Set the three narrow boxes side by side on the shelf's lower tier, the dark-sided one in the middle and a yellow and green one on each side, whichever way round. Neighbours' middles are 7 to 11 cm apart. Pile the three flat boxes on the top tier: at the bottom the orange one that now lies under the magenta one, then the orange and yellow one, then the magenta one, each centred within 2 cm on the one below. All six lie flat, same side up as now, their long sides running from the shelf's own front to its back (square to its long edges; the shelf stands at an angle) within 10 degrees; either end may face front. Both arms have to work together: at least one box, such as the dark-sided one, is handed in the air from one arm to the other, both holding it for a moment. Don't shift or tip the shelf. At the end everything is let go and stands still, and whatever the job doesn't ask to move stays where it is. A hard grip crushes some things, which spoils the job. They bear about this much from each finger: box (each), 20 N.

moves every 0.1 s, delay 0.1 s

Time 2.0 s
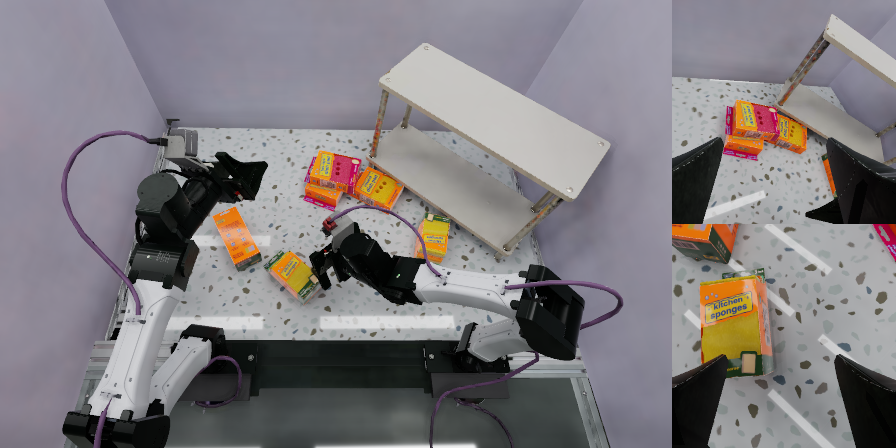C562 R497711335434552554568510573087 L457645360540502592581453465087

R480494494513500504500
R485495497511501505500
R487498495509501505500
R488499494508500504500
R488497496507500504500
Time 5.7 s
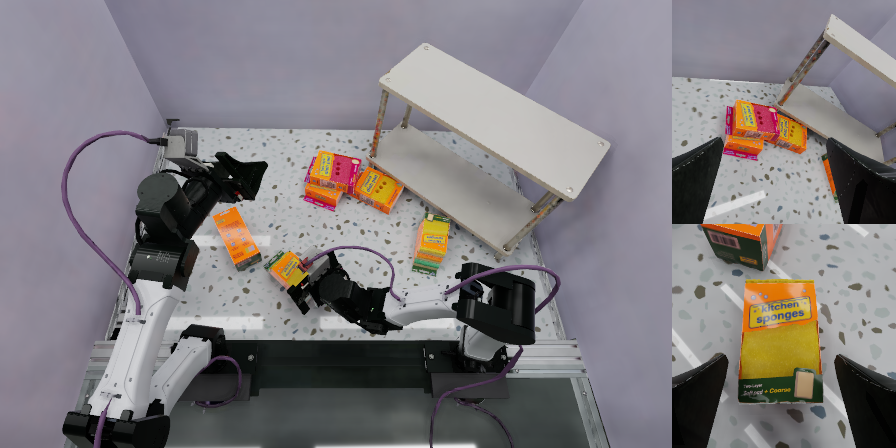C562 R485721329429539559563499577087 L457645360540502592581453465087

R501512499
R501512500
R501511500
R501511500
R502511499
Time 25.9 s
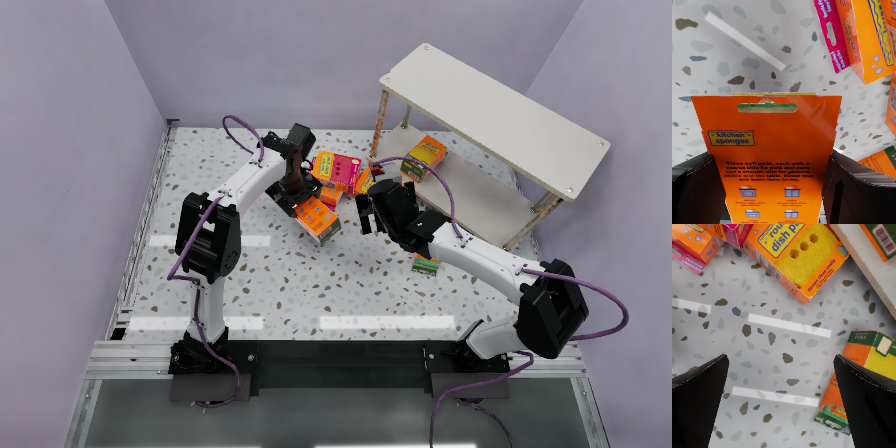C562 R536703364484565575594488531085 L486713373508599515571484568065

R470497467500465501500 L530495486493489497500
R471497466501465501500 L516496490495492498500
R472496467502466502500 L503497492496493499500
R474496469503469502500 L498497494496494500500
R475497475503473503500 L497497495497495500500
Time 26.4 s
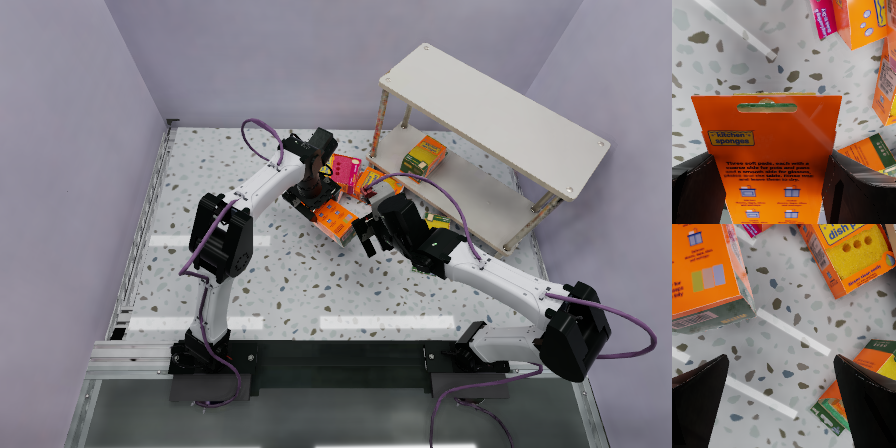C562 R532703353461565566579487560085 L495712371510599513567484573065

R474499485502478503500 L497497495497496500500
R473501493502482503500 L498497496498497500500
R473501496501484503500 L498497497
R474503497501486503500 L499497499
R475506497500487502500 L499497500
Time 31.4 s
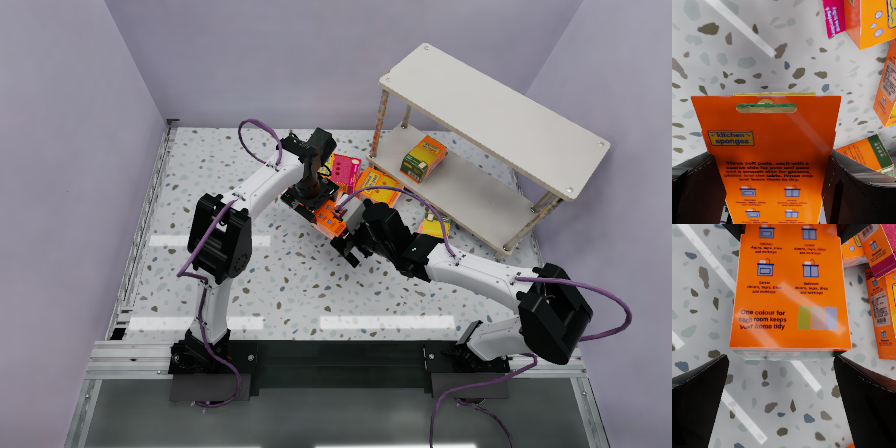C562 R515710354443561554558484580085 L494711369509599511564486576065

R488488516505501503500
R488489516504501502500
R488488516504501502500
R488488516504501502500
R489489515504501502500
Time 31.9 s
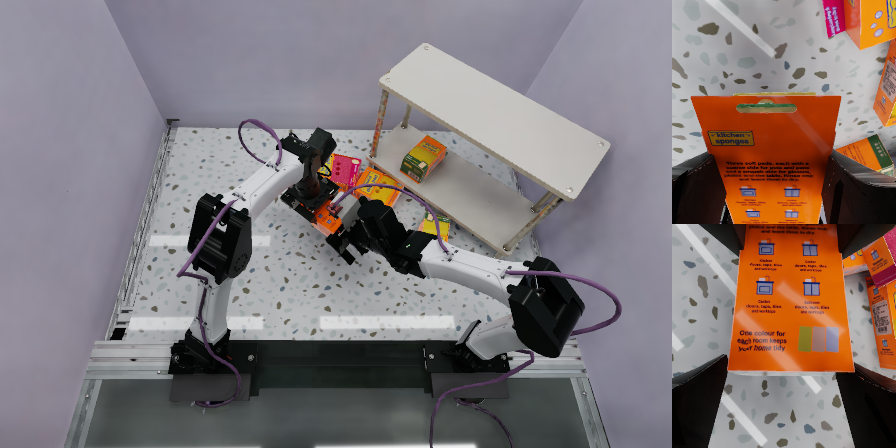C562 R513711356443561554558483580085 L494711369509599511564486576065

R490489515504501502500
R491489514504501502500
R493488512504501503500
R494487511504501503500
R494487511504501503500
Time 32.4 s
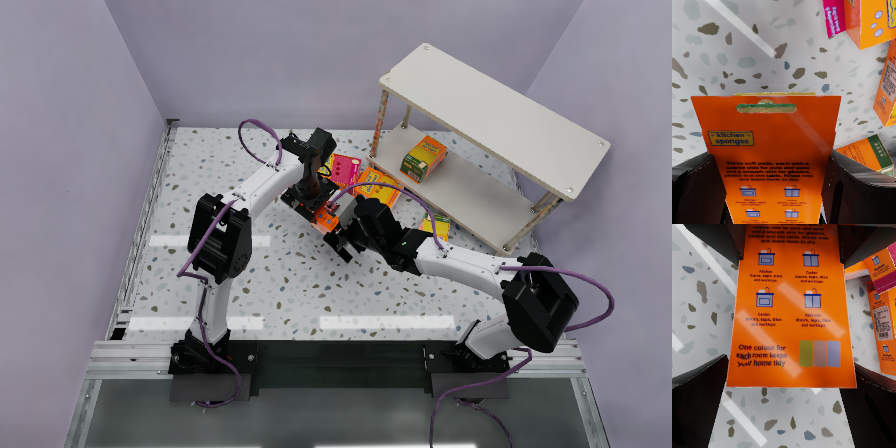C562 R511711357442561555558483580085 L494711369509599511564486576065

R495488510504501502500
R495489509504501502500
R498493507503501501500
R500497504
R501500502
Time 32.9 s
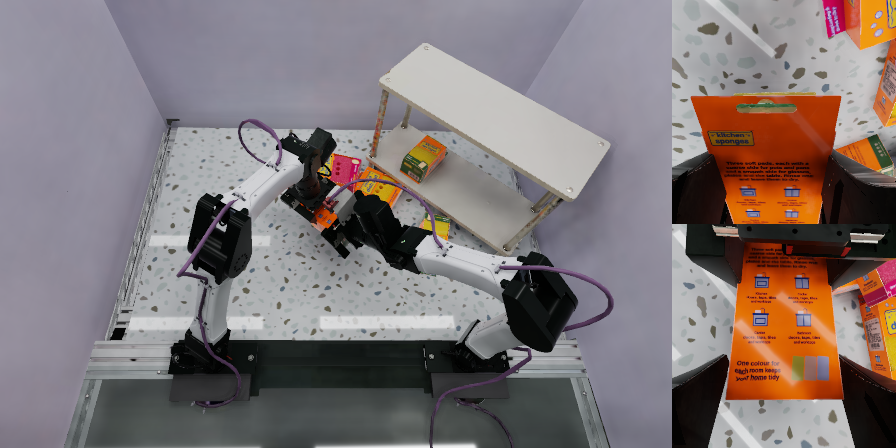C562 R510708360441557557559482579085 L494711369509599511564486576065

R501501501
hold
hold
R501501500499500500494
R501501500499500500494
R500501499499500500488
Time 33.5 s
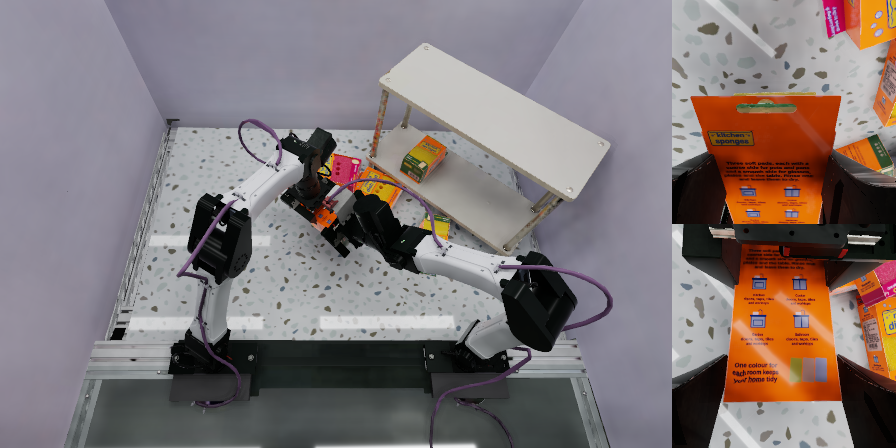C562 R510708360442558557559481579080 L494711369509599511564486576065

R499501498499500500488
R500501498499500500488
R501501499499500500489
R501501500500500500491
R500500499500500500494
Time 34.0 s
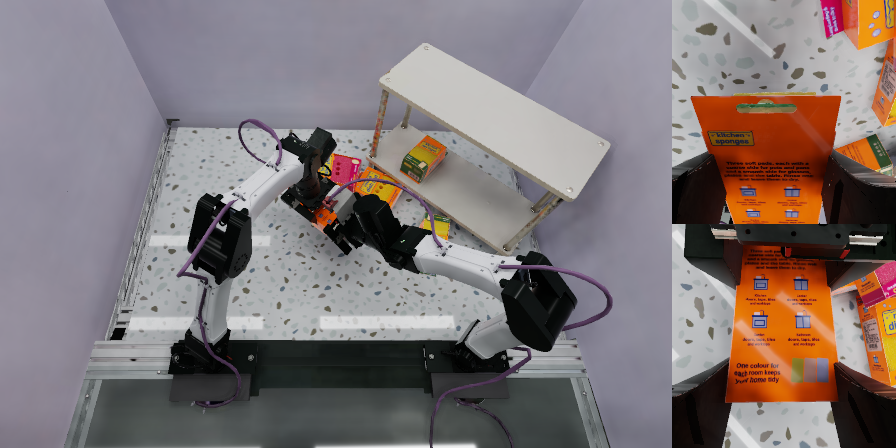C562 R510708360442558557559481579067 L494711369509599511564486576065

R500500499500500500495
R500500499500500500495
R501500500500500500505
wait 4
L500501500499500500521
L500501500499500500521
L500500500499500500517
hold
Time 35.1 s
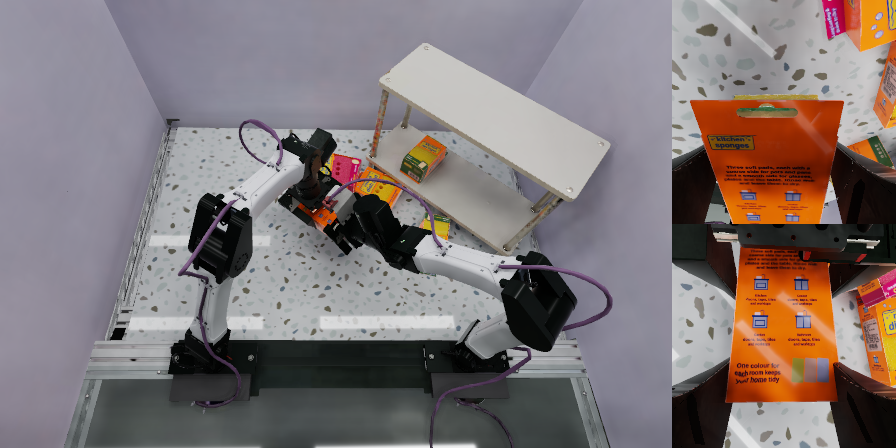C562 R510708360442558557559481579067 L494712369509599510564487576086

L497486500
L495476501
L492464502
L490456503
L482453499
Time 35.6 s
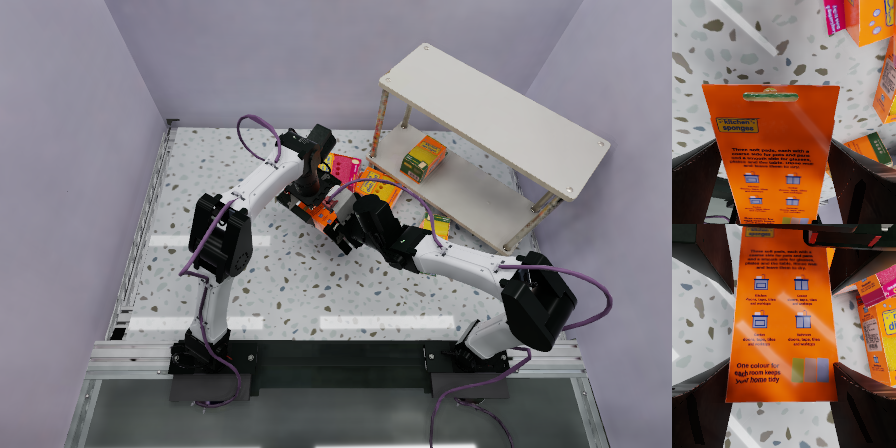C562 R510708360442558557559481579067 L493706370509599510564487576086

L475453494
L478465492
R508498503499504500500 L472466489
R515495508498509500500 L468464487
R516494508498510500500 L472464488503502498500
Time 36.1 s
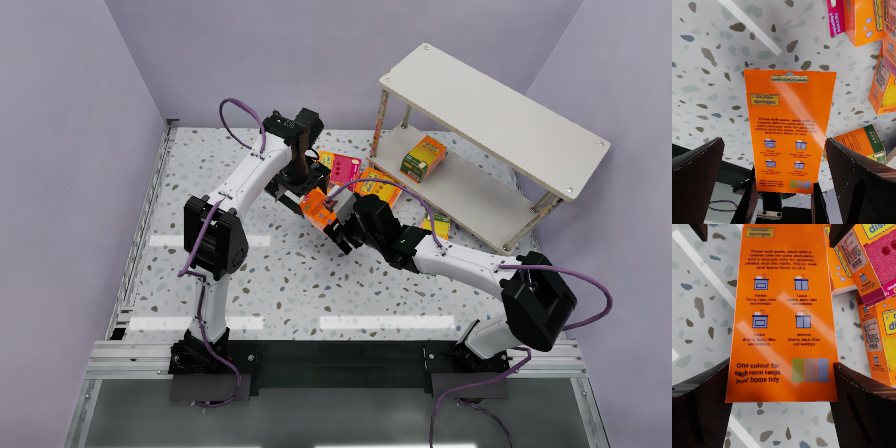C562 R510708360442558557559482578067 L485697369507600507563490577086

R526488514498517501500 L479468490504502498500
R533480518499522503500 L490478491503502498500
R540473522500527504500 L497487493502502498500
R544470523501530505500 L499490495502502498500
R546471520501531504500 L500490495502501498500
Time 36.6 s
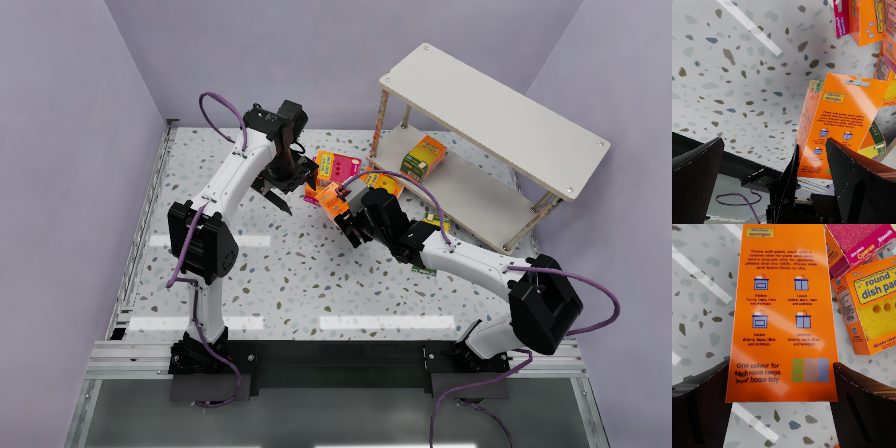C562 R522705365456560567575484564067 L480692368508599508563489576086

R548473517500531504500 L500490496503501498500
R536481511500523503500 L500490496503501499500
R538480510500524503500 L500491498
R540479508501524503500 L500494500
R533481507501521502500 L500499502
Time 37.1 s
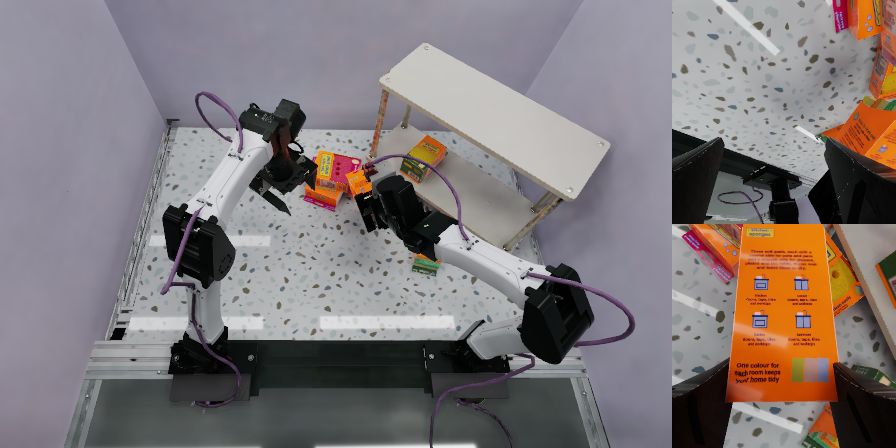C562 R535700369474560576590486541067 L479689366509599510564486576086

R538478507503523503500 L500501502
R541476505503524503500 L500502502
R535481504503521502500 L500501502
R540477504503523502500 L500501502
R542476503504525502500 L500501502
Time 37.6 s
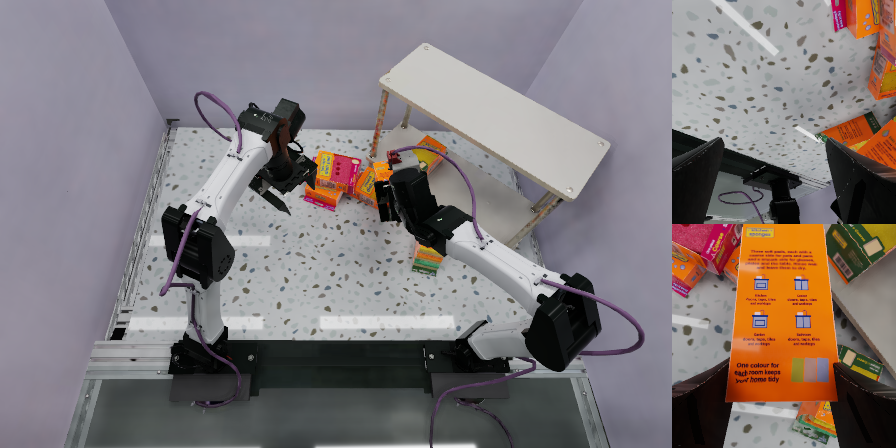C562 R546694371491558581597488519067 L479689366509599510564486576086

R535481502503521502500 L500501502
R539481503505524502500 L501501502
R541483503505525502500 L501501502
R543486507506528502500 L501501502
R545488510507531502500 L500501502
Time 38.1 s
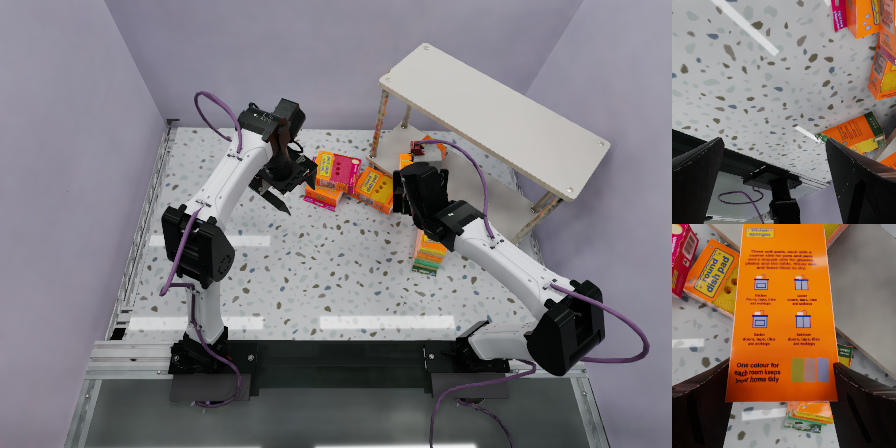C562 R558690372510556583599490495066 L479689366509599511564486576086

R541495515509532501500 L500501502
R537504520509532501500
R532519526509530500500 L501501501
R527525530510529500500 L501502501
R520518528511524500500 L500503500
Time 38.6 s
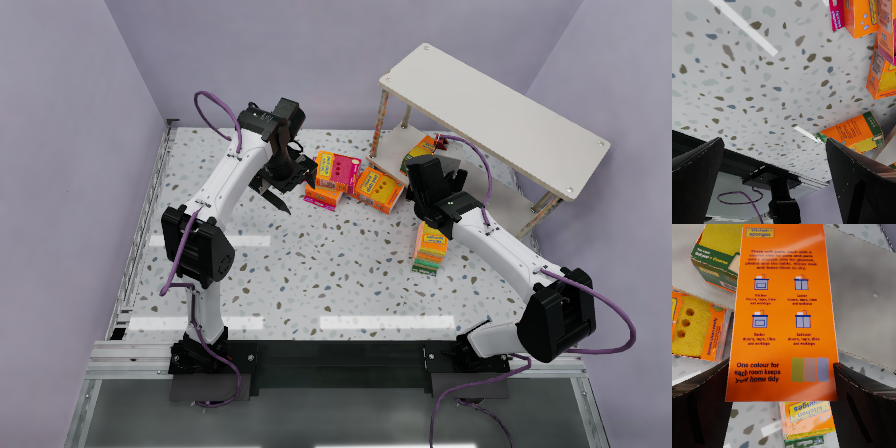C562 R569695378535551579593492464066 L480689367509599511564485575086

R520518527512522500500 L500503500
R522518527513521500500
R524518528513521499500
R520514521511517499500
R519509519508512498500
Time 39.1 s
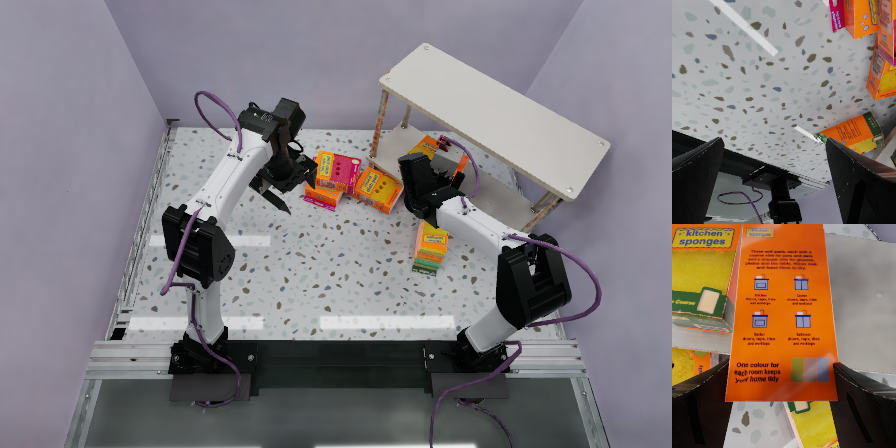C562 R574706387551545573584495446066 L480689367509599511564486575086

R519502518508509499500
R520501518507508498500
R520504515505507497500 L500502499
R516505512503505497500 L500502499
R513503510502504497500
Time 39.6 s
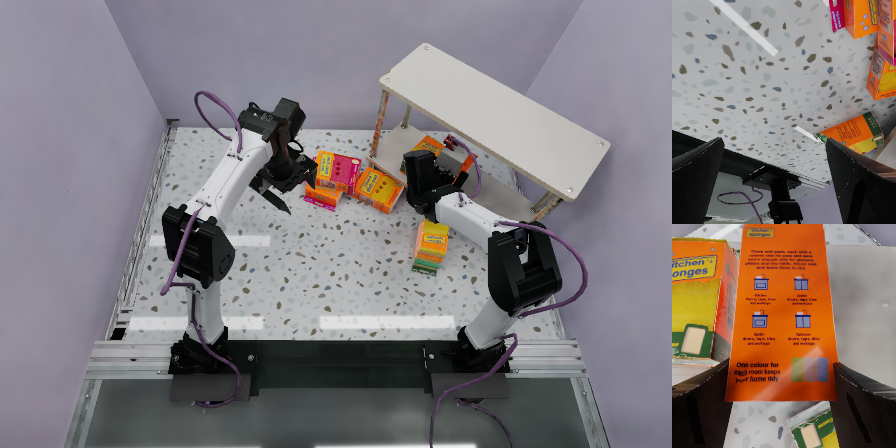C562 R579707393554541573580500440066 L480689367509599511564486575086

R512503509501504497500
R511505508500503497500
R510505508500503497500
R510503509500503497500
R507501508501502498500
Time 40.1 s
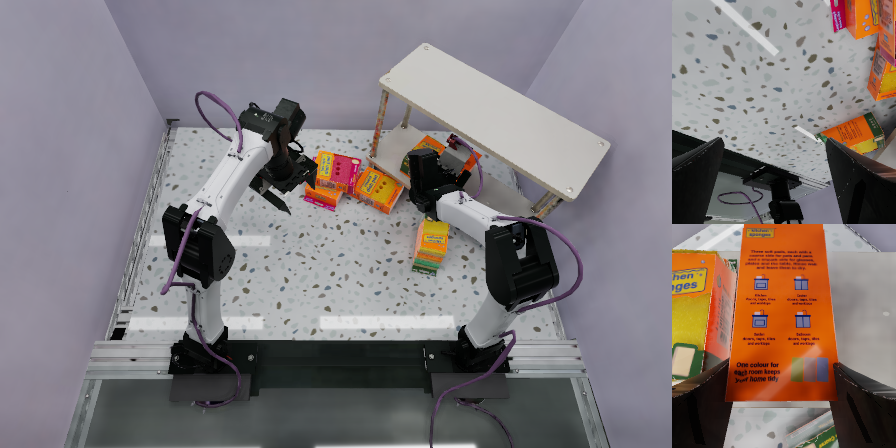C562 R582709395556540572579500438066 L480689367509599510564486576086

R505500506
R503498505
R503499504
R503500503
R503500503
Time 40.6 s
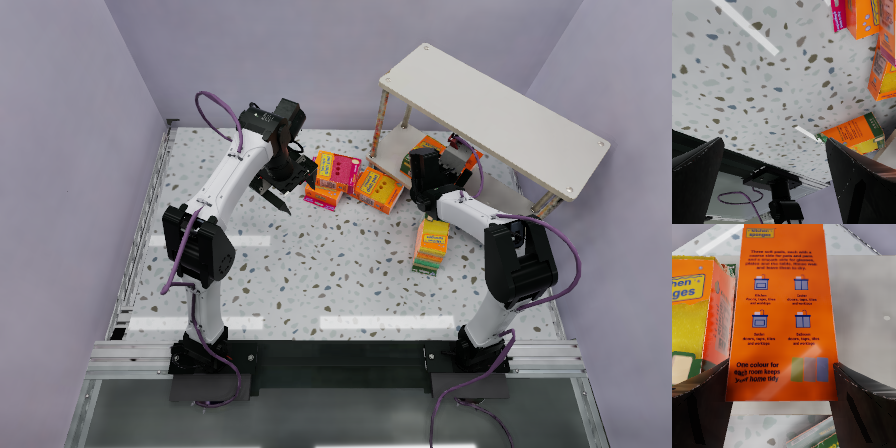C562 R582709396557540572579500438066 L480689367509599510564486576086

R503500503
R502500502
R502499501
R501498500
R501498500
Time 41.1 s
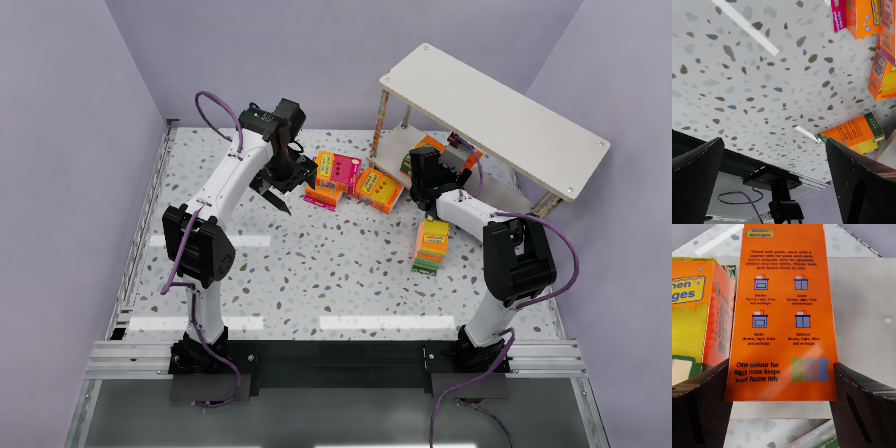C562 R583709397557540572579499438066 L480689367509599510564486576086

R501498500
R501499499
hold
R501501498
hold
hold
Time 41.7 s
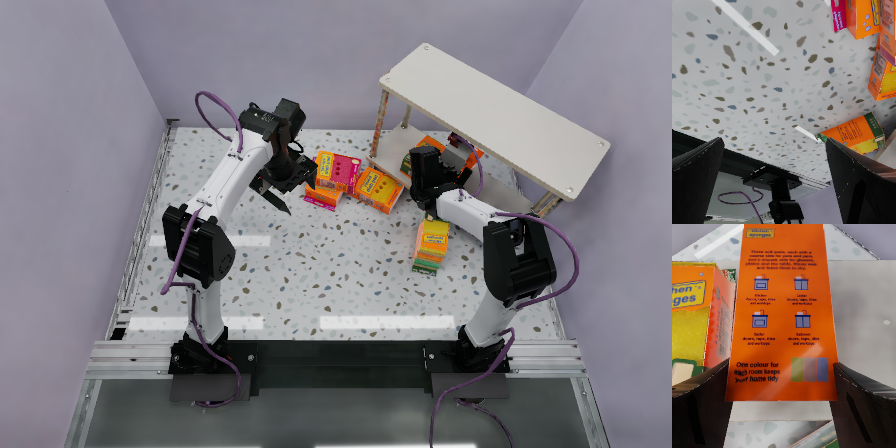C562 R583709397558539572578499438066 L480689367509599510564486576086

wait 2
R500505499
R500507499
R500509499
R500512498
R500515497499499500500
R500516496
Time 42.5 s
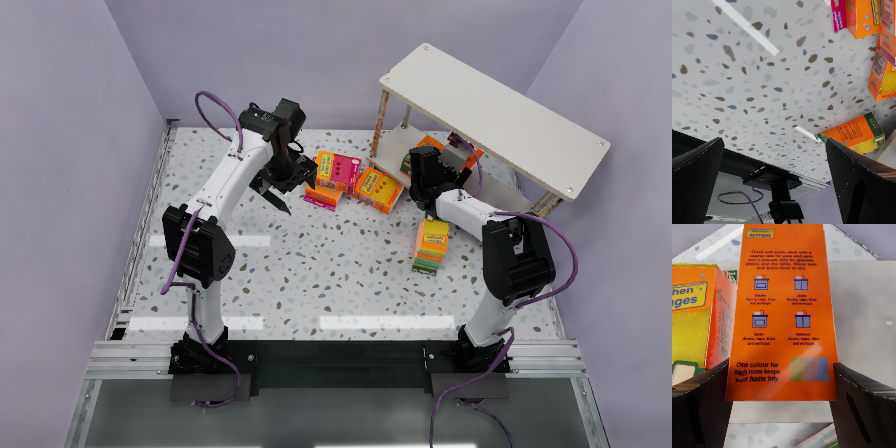C562 R583710397558538572578500437066 L480689367509599510564486576086

R500513496
R500510497
R500507498
R500507497
R500508497
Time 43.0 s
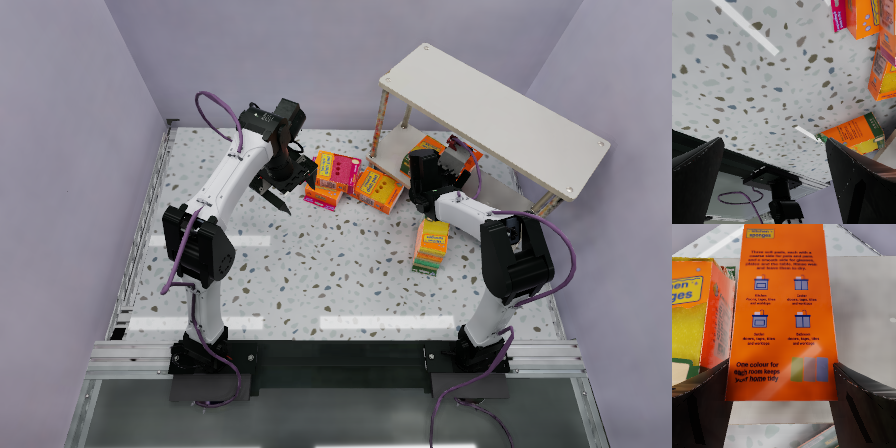C562 R583711397558538572578501437066 L480689367509599510564486576086

R500508496
R500507497
R500505498
R499502500
hold
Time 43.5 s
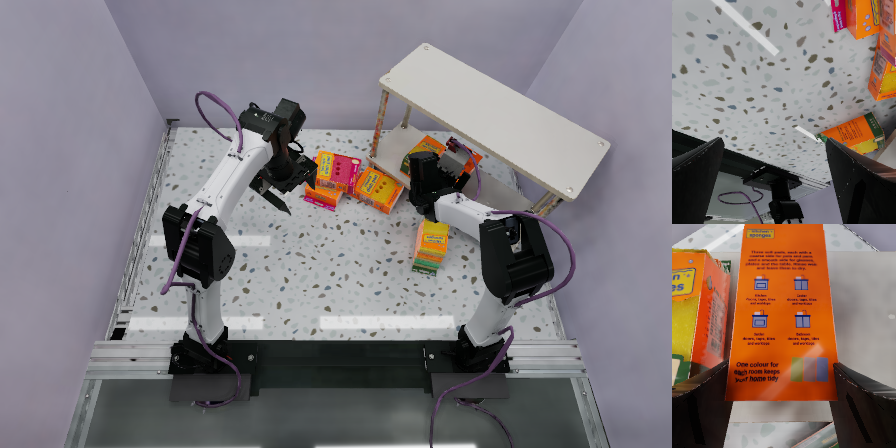C562 R583713396558539572578499438066 L480689367509599510564486576086

hold
R499501500500499500520
R499501500500499500520
R499501500500499500516
hold
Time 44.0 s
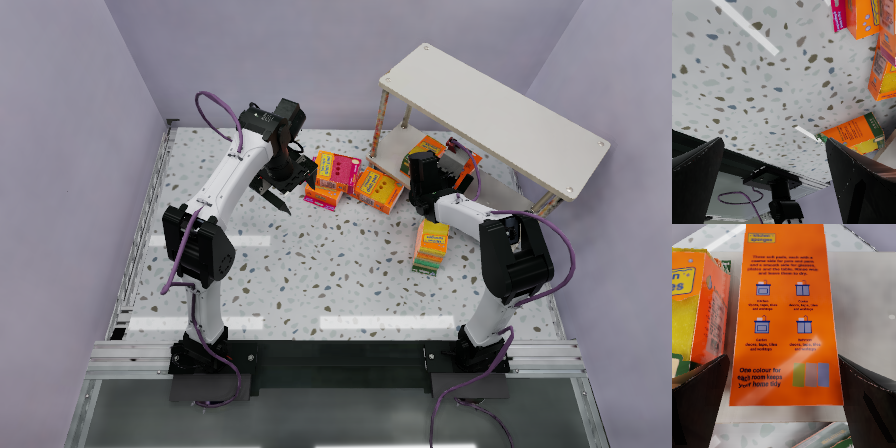C562 R583713396558538572578499438085 L480689367509599510564486576086

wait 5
R496499495
R493498491
R490496486
R488492483
R485487481
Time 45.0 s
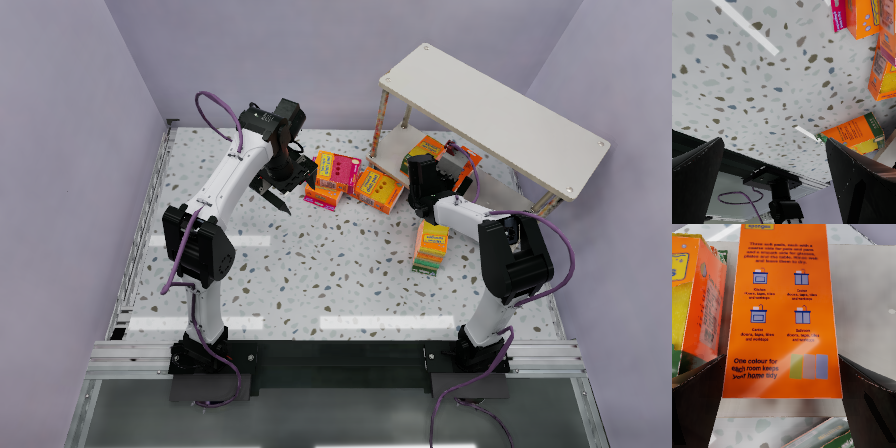C562 R582715394556540572580497440085 L480689367509599510564486576086

R487482480503502501500
R486478477503504501500
R485477474502504500500
R484476465501502500500
R485472460501499500500
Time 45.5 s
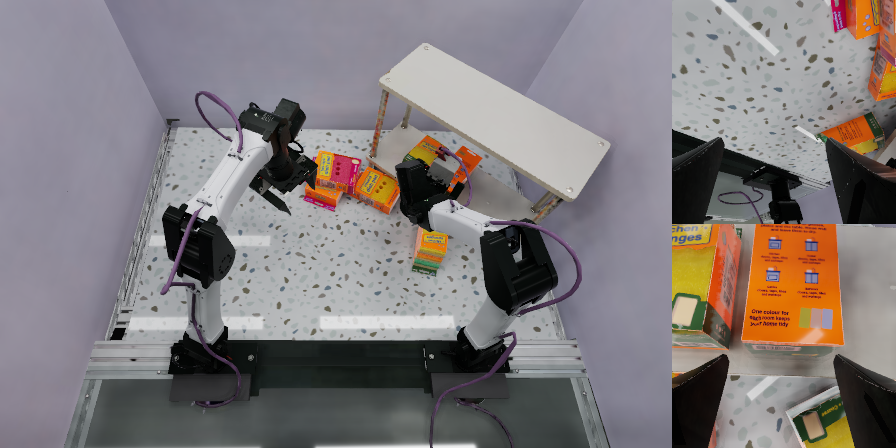C562 R573712387553542574581498442085 L480689367509599510564486576086

R491473464
R500479459500495500500
R506488456497490500500
R508496463496491500500
R502496465497486501500
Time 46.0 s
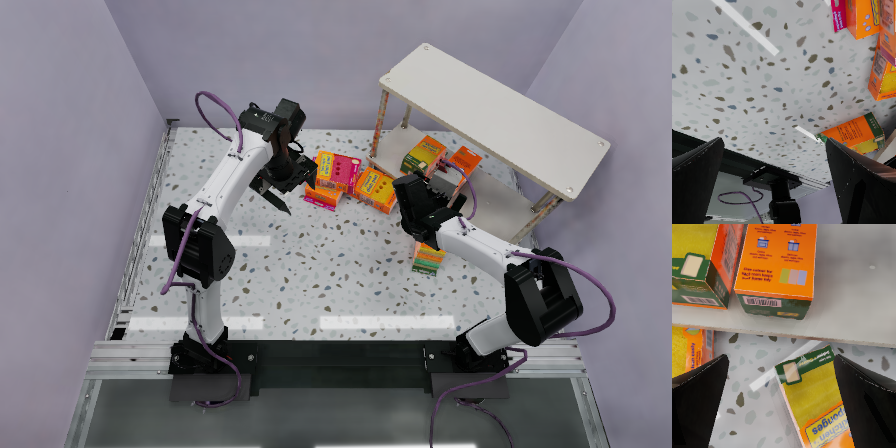C562 R573706372546543578586500449085 L480689367509599510564486576086

R496499466497482501500
R496508461496479500500
R494505466498479501500
R491501476501481501500
R490505484501484501500
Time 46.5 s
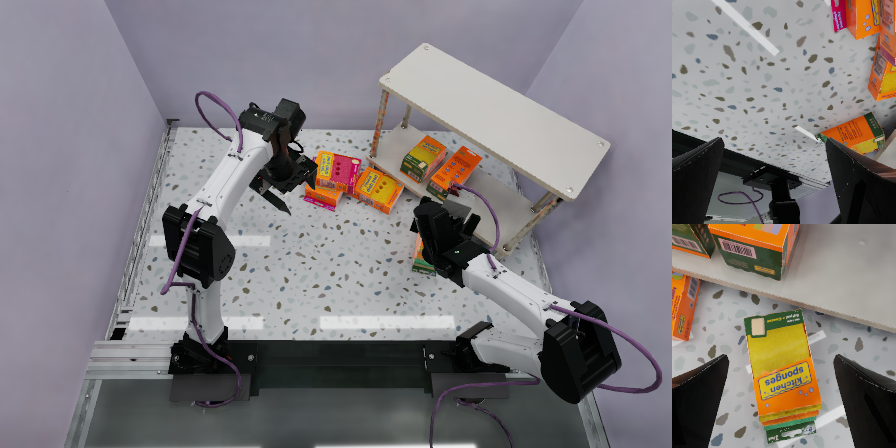C562 R574708359530546584594500467085 L480689367509599510564486576086

R490508489501487500500
R491507493501490500500
R492505495501492501500
R492502497502493502500
R493500497503494502500
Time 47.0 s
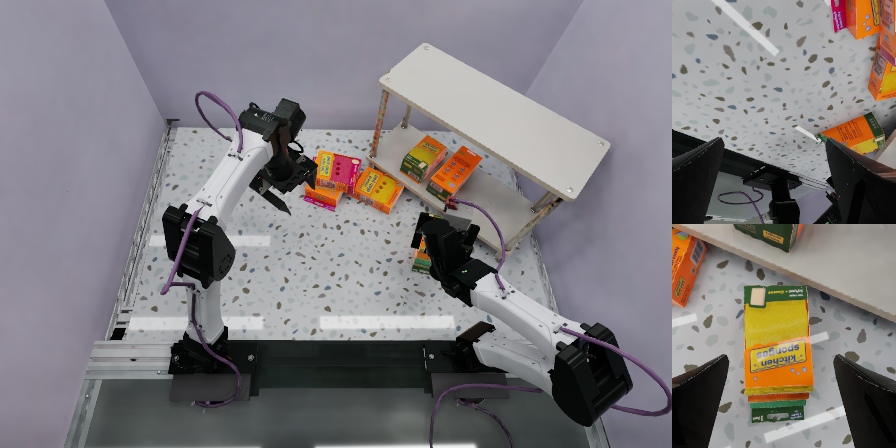C562 R573713355520548585597498478085 L480689367509599510564486576086

R494501497503494502500
R494501497503495502500
R494499498503495502500
R494497500503497502500
R494495502503497501500
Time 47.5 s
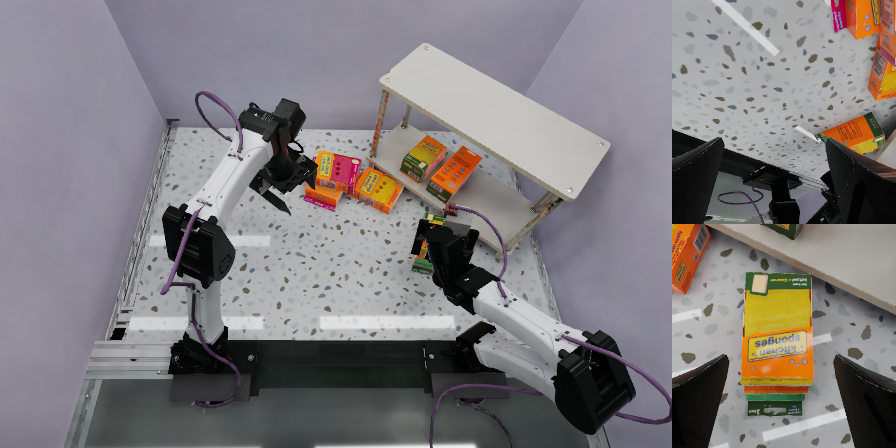C562 R573715353516547586598498482085 L480689367509599510564486576086

R494494502503498501500
R495495502502498501500
R495495501
R497496501
R497496501
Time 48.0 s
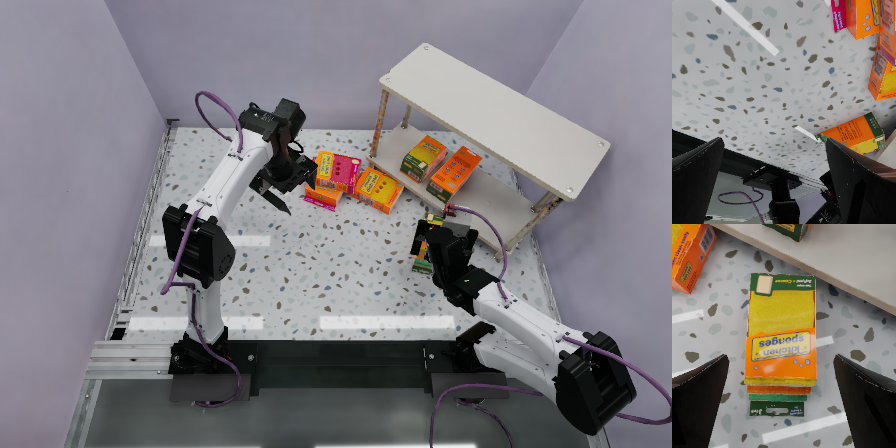C562 R572715353515547587599499484085 L480689367509599510564486576086

R498497501
R499498501
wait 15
R500502501
R500505501501501500500
R501506500
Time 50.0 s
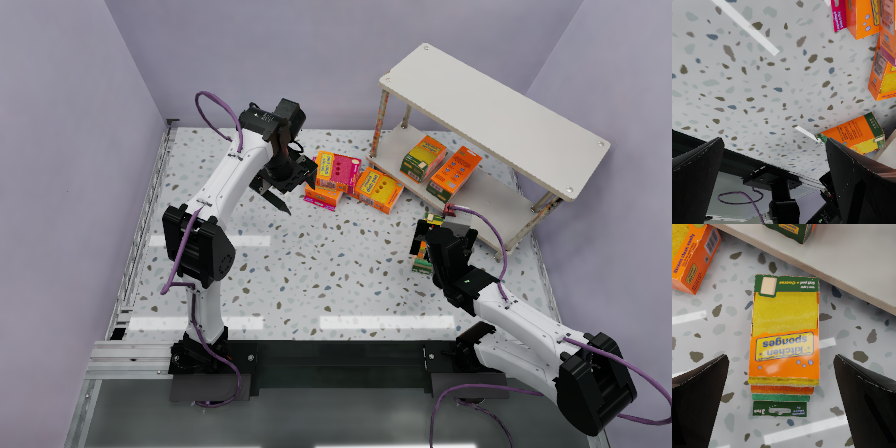C562 R572714354514545588599500484085 L480689367509599510564486576086

R502510499
R503515497498502499500
R504519496497502499500
R505521495497503498500
R506522494498503498500
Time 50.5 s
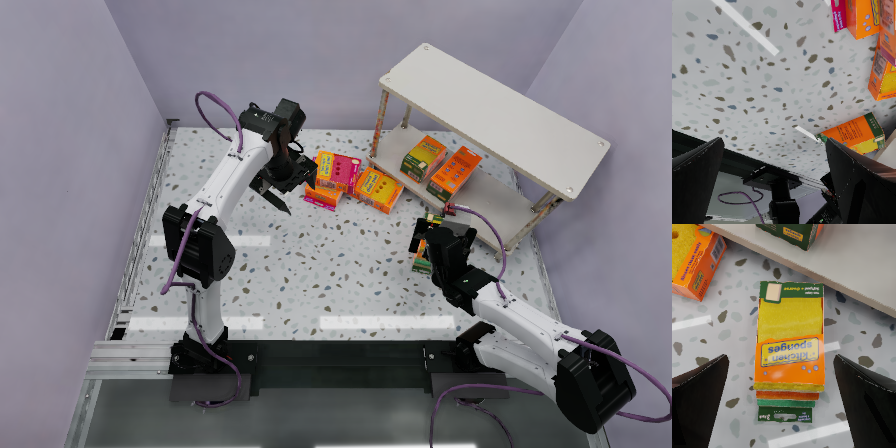C562 R571715355514544589599501484085 L480689367509599510564486576086

R507520494498503499500
R507519495499503499500
R506518495499503499500
R506518496499503499500
R506519495498503499500
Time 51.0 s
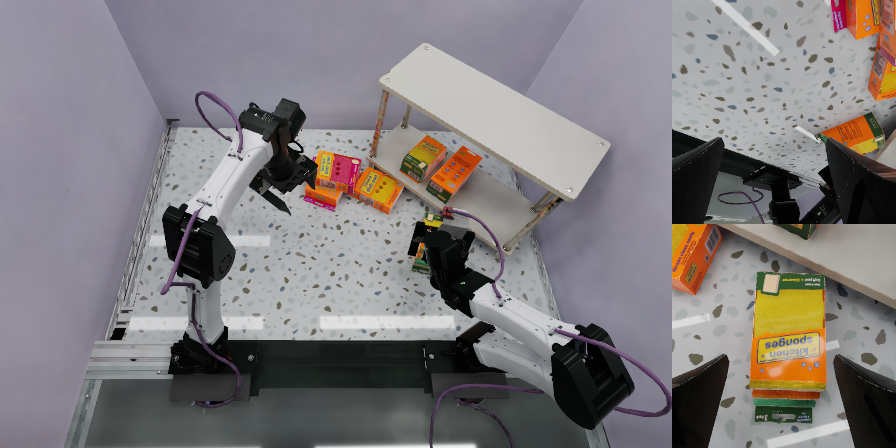C562 R571719354514545588599501484085 L480689367509599510564486576086

R506518496499503499500
R506518496499503499500
R506519495499503499500
R506518495499503499500
R507517495499503499500
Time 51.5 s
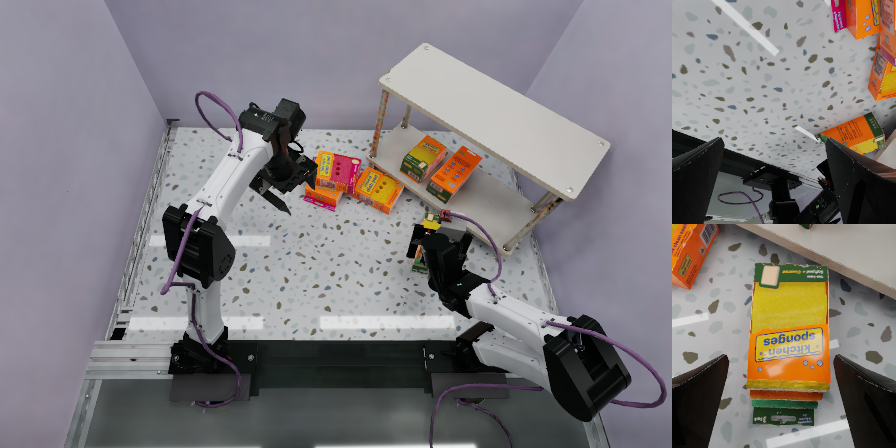C562 R571722354514545588599501484085 L480689367509599510564486576086

R507517495499503499500
R507518495499503499500
R506518495498503499500
R506518495498503499500
R505517495499503499500
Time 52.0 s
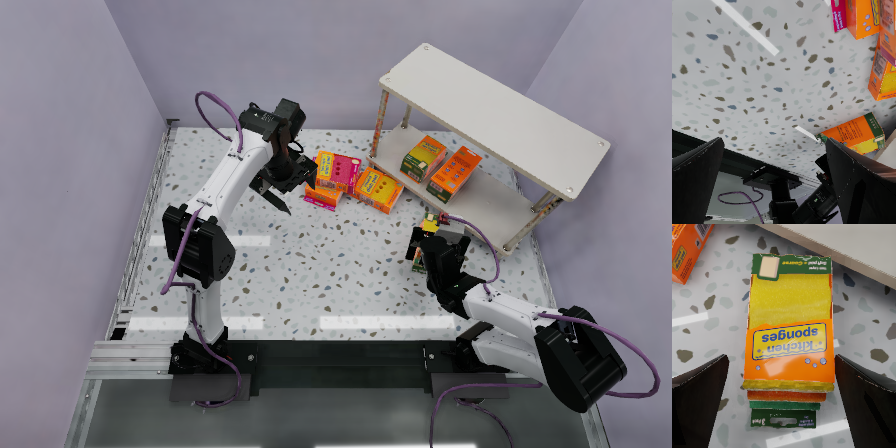C562 R571725354514545588599500484085 L480689367509599510564486576086

R505517495499503499500
R505517494499503499500
R504516494499503500500
R504515494500504500500
R504513494500503500500
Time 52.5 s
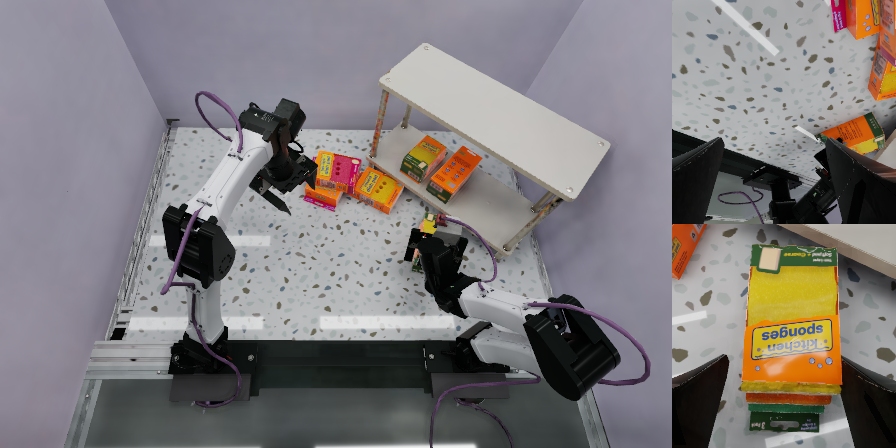C562 R571728355514545588599500484085 L480689367509599510564486576086

R505511494500503499500
R506509494500503499500
R506508494499503499500
R506509493498503499500
R507509492498503499500
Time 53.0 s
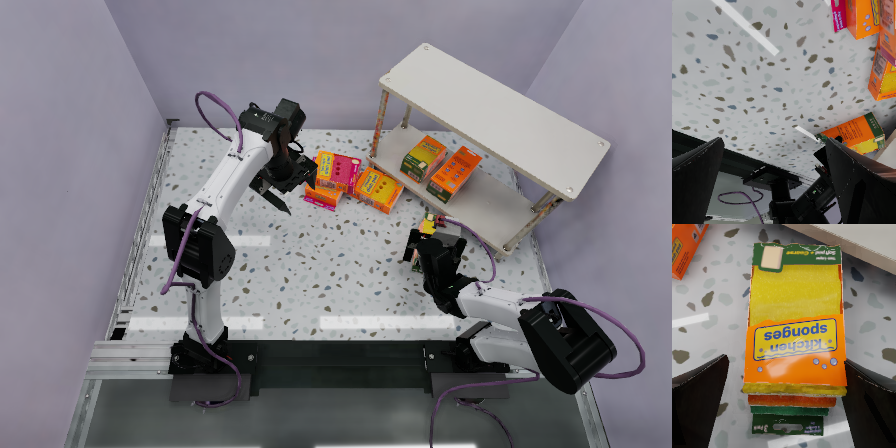C562 R571729355514545588599501484085 L480689367509599510564486576086

R506509493498503499500
R505507494498502499500
R502504497
hold
hold
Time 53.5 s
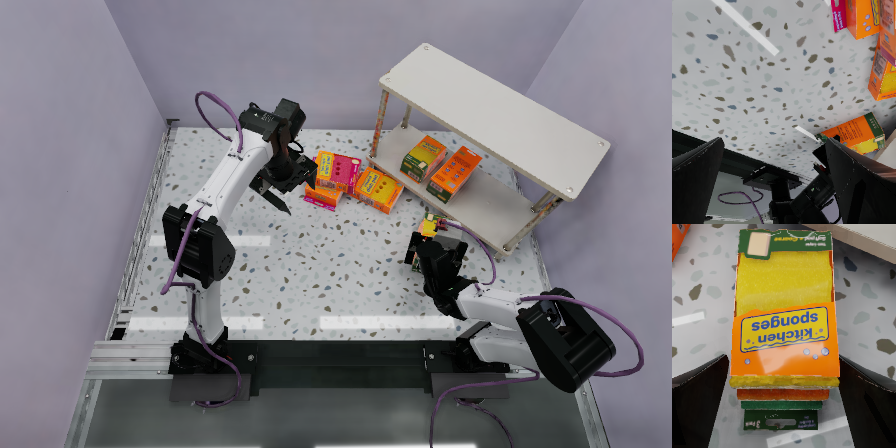C562 R572731353516545588598500481085 L480689367509599510564486576086

hold
R501501499500500499495 L501502504501502500495
R501502499500500499495 L502504508503505500495
R500501499500500499491 L504507514505508500492
R500500501500500500491 L506510520507512500495
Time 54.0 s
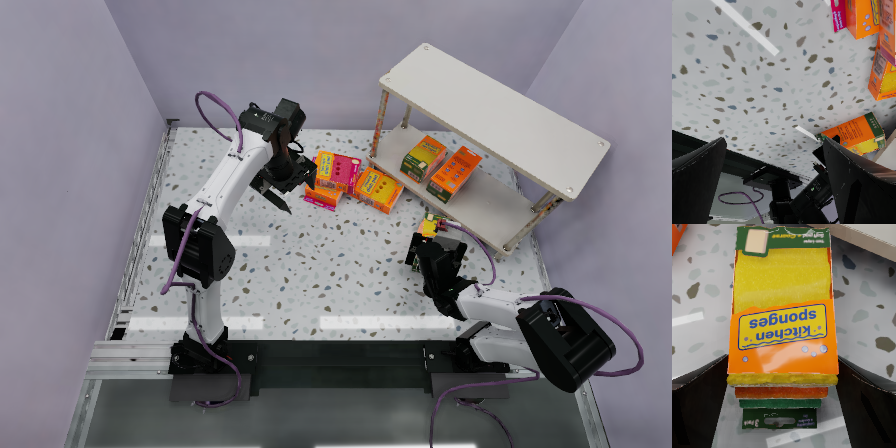C562 R572732353517546587598499481080 L480689367509599511565485574080

R499498502501500500491 L508513526509514500500
R499498502501500500491 L509513529511516501500
R499498502501500500491 L509511531513516501500
R499498502501500500491 L509509532514517501500
R497493500500500500492 L508508533515516501500
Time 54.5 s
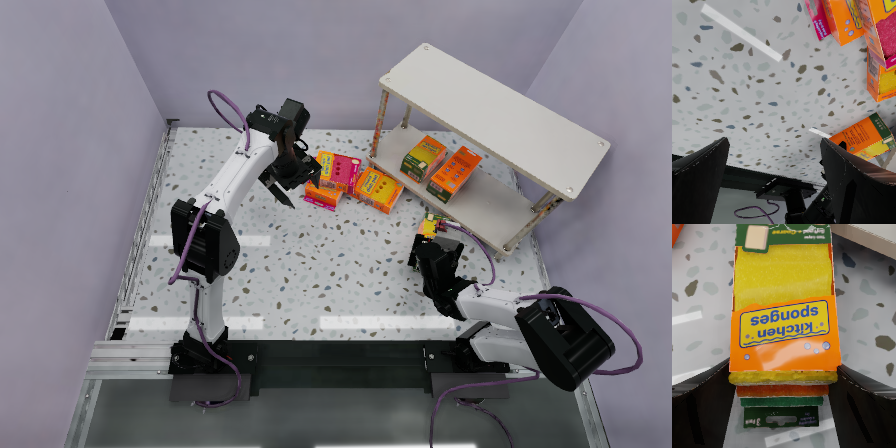C562 R572732353517546587598499481065 L482695374512598517575480563077

R495488498500500500494 L508508534515517502500
R493482496500500500495 L507509535515516503500
R492477495500501501495 L507509535515517503500
R494474496500504502506 L508508536516516503500
R497474495498507501500 L509505537517516503500
